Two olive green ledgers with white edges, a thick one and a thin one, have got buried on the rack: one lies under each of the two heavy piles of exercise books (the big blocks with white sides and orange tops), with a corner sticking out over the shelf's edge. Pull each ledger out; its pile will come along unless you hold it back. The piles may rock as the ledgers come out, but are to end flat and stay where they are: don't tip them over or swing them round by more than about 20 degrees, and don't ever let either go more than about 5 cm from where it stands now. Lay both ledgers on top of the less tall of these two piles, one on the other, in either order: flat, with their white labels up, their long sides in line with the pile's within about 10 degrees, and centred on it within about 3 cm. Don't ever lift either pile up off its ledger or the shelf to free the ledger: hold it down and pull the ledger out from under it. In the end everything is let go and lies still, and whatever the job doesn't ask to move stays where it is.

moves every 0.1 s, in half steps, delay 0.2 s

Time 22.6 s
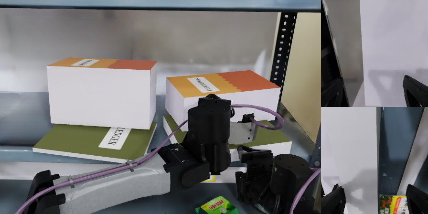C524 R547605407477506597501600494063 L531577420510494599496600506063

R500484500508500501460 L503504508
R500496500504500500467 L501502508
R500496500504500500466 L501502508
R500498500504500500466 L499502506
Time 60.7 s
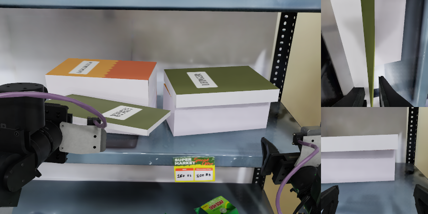C524 R568590404485475596599501516079 L454571392505519598491598481011

R506500499 L832364678562452475490
R506500501 L832364678562452475490
R506500501 L832364678562452475490
R504500500 L832364678562452475490
R506500501 L832364678562452475490
R504498500 L832364678562452475490
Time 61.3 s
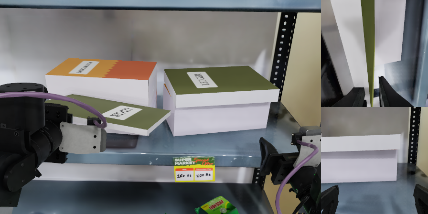C524 R568590404484475596599501517079 L454571392505519598491598481011

R502496498 L832364678562452475490
R500496498 L832364678562452475490
R500496498 L832364678562452475490
R500494498 L832364678562452475490
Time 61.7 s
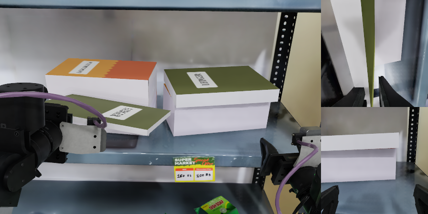C524 R568590405485476596599502516079 L454571392505519598491598481011

R500494498 L832364678562452475490
R498496498 L832364678562452475490
L832364678562452475490
R500500500 L500500500500500500490
R500500500
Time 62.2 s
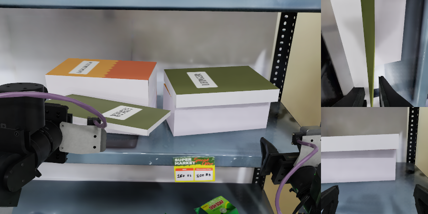C524 R568590404485475596599501516079 L454571392505519598491598481011

L500494502
L492466503515494493490
L480422500535488489490
L472394502547484488490
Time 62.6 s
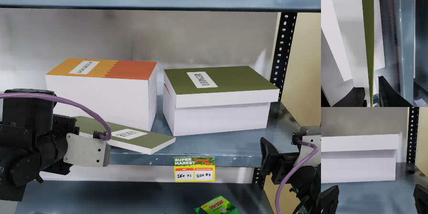C524 R568590404485475596599501516079 L457583393510537592485592465011

L474394500549484490490
L476394500547484490490
L480396502547486490490
L484400505545488488490
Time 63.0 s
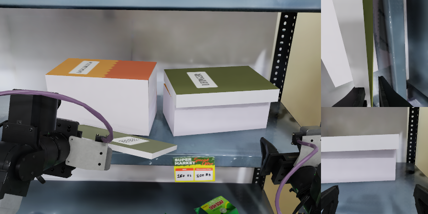C524 R568590404485475596599501516079 L456585393509539592485591462011

L491404509543492488490
L499410514539496487490
L503420516535498489490
L503432516531500491490
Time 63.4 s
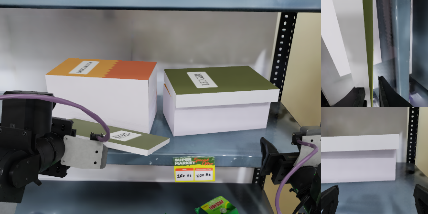C524 R568590404485475596599501516079 L454581391504533594487594468011

L505446516525500494490
L505456512520502496490
L505462512518502496490
L505462512516502497490
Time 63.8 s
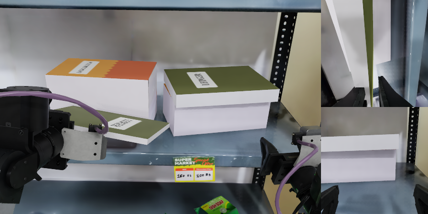C524 R568589404485475596599501516079 L454577392504528596490596473011

L505462512516502497490
L505462512518502498490
L503460508518500498490
L503460508518500498490
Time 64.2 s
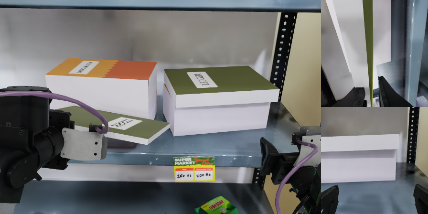C524 R568590404485475596599501516079 L454577392505528596490596473011

L501460508518500498490
L499460510518500496490
L499460510518498496490
L501460508518500498490
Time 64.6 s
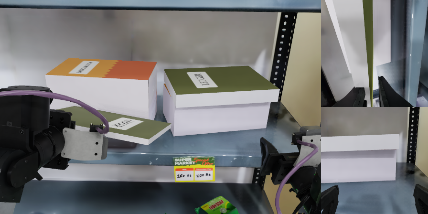C524 R568590404485475596599501516079 L454577392505528596490596473011

L503460508518500498490
L501460508518500498490
L501460508518500498490
L501460508518500496490
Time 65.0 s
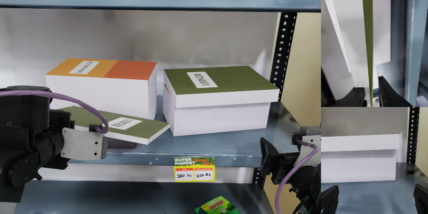C524 R568590404485475596599501516079 L454577392505528596490596472011

L503460508518500498490
L501446492529502492490
L498430474537502487490
L497402466552502480490
L497380464562502477490
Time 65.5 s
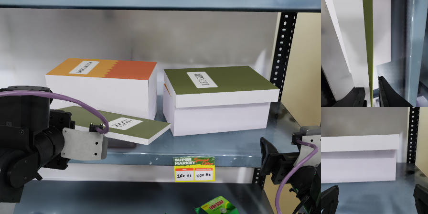C524 R568589404485475596599501516079 L454577392505527596490596473011

L500358478570502474490
L503346492575502472490
L502348498568502476490
L502358504560500477490
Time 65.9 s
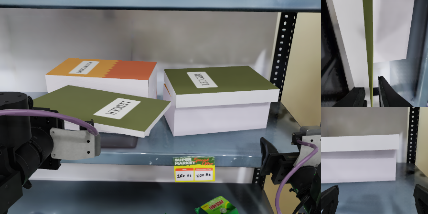C524 R568589404485475596599501516079 L453566385507506600496600494011

L500372502550500482490
L496380498541498485490
L491400491535496487490
L487418485531496489490
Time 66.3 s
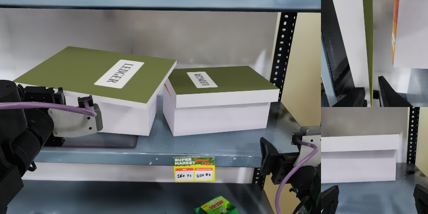C524 R568589404485475596599501516079 L455552386509487599502599513011

L488436479527496490490
L490446479523498490490
L490446479523498490490
L490448479523496490490
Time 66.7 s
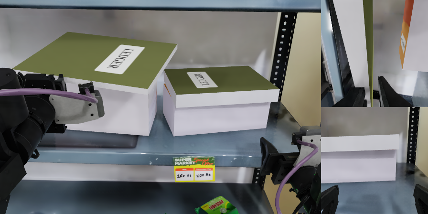C524 R568589404485475596599501516079 L455548388509483598503598517011

L490448479523498492490
L491450483523498492490
L491452487521498494490
L495454488521500494490
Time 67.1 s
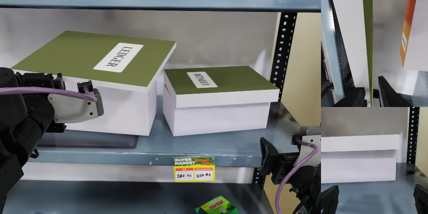C524 R568589404485475596599501516079 L454547387508482598505598518011

L499456488521502494490
L503458488521504494490
L505460490519506494490
L503460492519504494490
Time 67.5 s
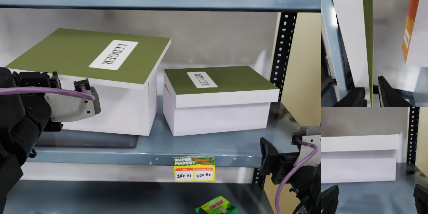C524 R568589404485475596599501516080 L453546386505481598504598519011

L503460492519502494490
L499460494519500494490
L497460494519498494490
L495460494518496496490
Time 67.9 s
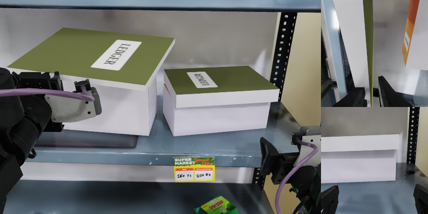C524 R568589404485475596599501516080 L454546386508480598505598519011

L491460493518496496490
L491460493518494496490
L493460493518496496490
L497460494518498496490
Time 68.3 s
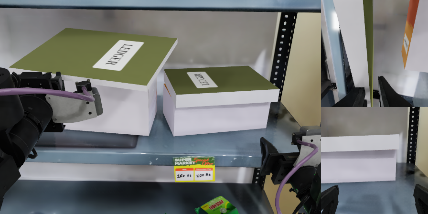C524 R568589404485475596599501516080 L454546386508481598505598519011

L497460494518500496490
L501458492519502494490
L503458492519504494490
L503458492519504494490
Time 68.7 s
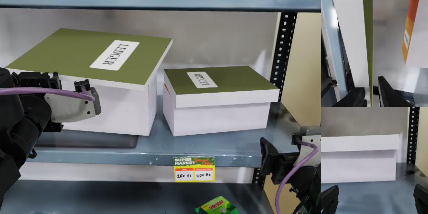C524 R568589404485475596599501516080 L453546386506481598504598519011

L503458492521504494490
L499458490521502494490
L497458488521502492490
L497454486521502492490
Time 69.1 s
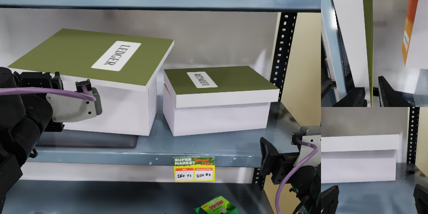C524 R568589404485475596599501516080 L454546387507481598504598519011

L495452484521502492490
L495454484521500492490
L495454484521500494490
L495454484521498494490
